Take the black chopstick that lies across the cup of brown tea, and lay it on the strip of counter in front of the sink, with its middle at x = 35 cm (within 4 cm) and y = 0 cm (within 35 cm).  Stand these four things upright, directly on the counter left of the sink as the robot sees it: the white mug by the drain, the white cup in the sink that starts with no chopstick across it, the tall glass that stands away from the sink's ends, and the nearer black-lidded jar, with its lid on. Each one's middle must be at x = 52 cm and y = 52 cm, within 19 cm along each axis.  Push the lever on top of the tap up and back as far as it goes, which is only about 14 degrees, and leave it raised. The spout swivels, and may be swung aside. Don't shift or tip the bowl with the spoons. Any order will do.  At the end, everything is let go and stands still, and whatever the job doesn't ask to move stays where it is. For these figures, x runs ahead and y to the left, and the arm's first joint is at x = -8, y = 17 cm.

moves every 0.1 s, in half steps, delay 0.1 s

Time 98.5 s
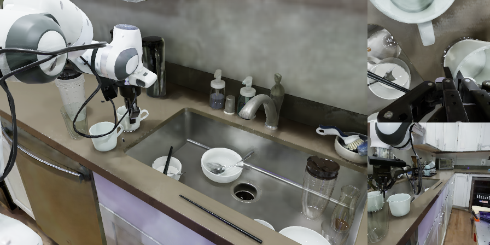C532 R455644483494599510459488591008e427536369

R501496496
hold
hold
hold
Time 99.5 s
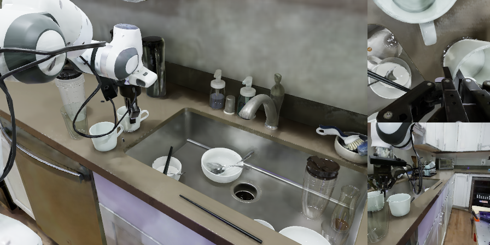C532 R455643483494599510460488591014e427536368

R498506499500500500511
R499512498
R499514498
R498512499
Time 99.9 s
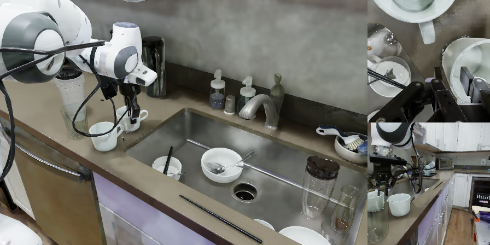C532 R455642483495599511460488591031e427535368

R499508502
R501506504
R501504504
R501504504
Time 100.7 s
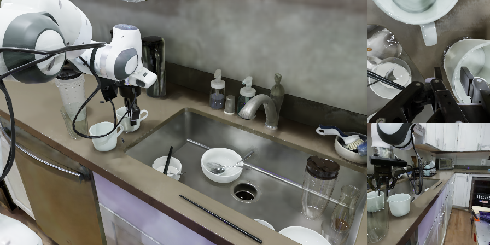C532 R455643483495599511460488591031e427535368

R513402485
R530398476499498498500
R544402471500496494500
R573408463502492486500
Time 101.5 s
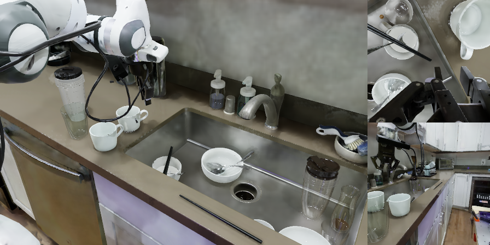C532 R471620479506598517456487589031e426531359

R584450469505490485478
R587454474505490485478
R589456474506490485482
R593456475508490481492
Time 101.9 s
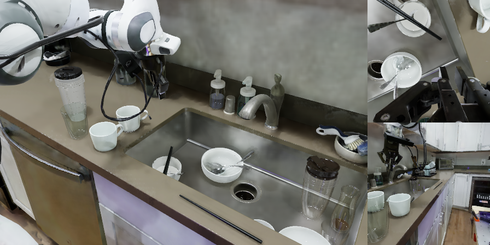C532 R484613476513597520453488587012e426530355

R593456475508488479500
R591458475508488479500
R592462473508488479500
R592466471508490479500
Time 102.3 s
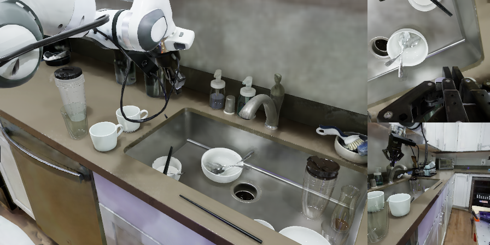C532 R499608474522594525449489585008e427529353

R590470470506490479500
R591472469506490479500
R590474470506488479500
R592474471506488481500
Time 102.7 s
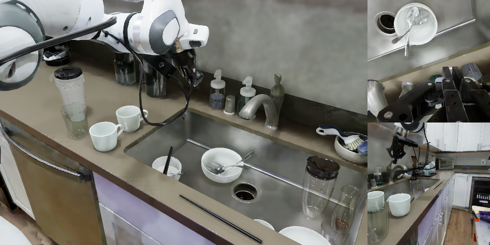C532 R513603471530590530445490583008e429529352

R593476474506488479500
R595478476509490478500
R596482480509490478500
R597488483506490479500
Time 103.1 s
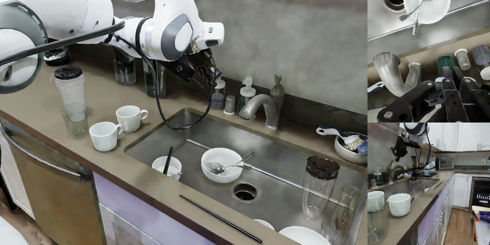C532 R527600468538585536441492580008e431530352

R601490484506490481500
R602488488505490483500
R604490495505490483500
R607490505507490483500
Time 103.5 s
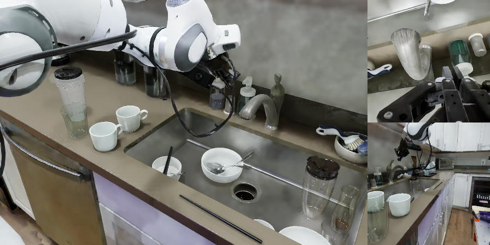C532 R541599464545580540438496578008e434531353

R607494511507492483500
R609500518507492483500
R603502524507492483500
R581502524506492487500
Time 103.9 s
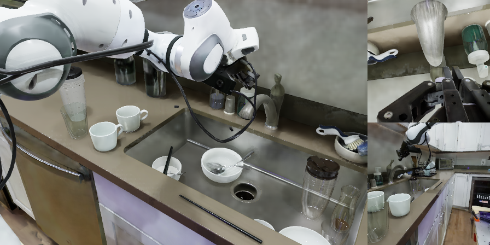C532 R555599464550574544435498576008e440534356

R568502531505494491500
R557500534504494495500
R550498536
R547498533
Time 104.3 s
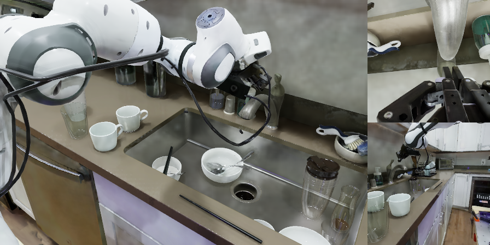C532 R564601466552572546434500575008e445538361

R536496525
R531498524
R525496522
R523496521
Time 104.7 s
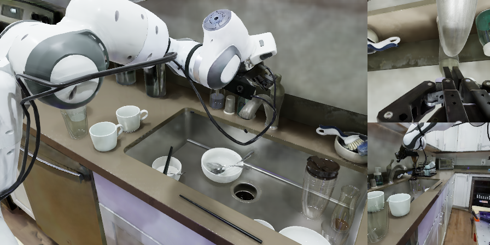C532 R568602469553571547434500575008e448541363

R523498519
R523498519
R523498519
R518498516
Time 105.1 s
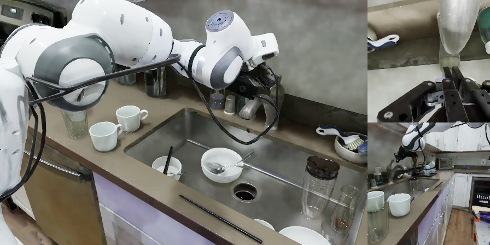C532 R570602471553570547434500575008e450542365

R513496512
R510494509
R507492506
R505492506
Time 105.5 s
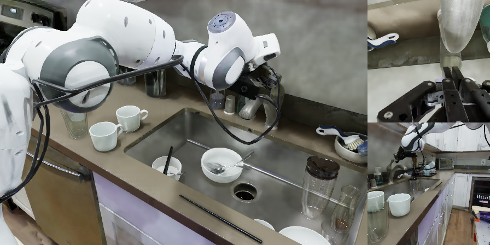C532 R571603472554570548434500575008e451544366

R505494504
R503498503
hold
hold
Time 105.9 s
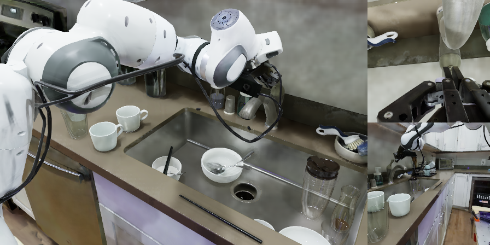C532 R572602473552570548433500574008e452544366

hold
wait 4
R512504510
R523510521
R531508528
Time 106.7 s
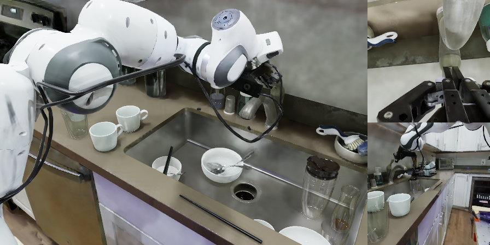C532 R572602473552571548432500574008e452545367

R535506531
R535500529
R534492525
R531488522
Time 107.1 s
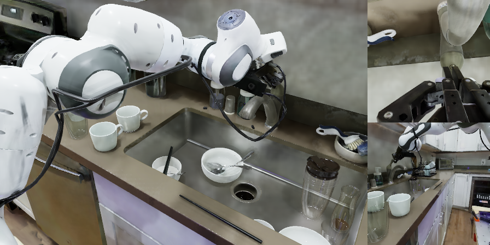C532 R576603476552571548432500574008e455549370

R529484521
R529484521
R525486522
R525486520
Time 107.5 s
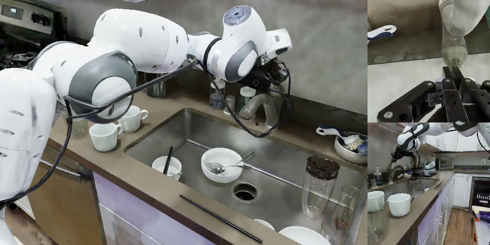C532 R579602478551572547433500574008e458552371

R525486522
R527486523
R527486523
R527484523
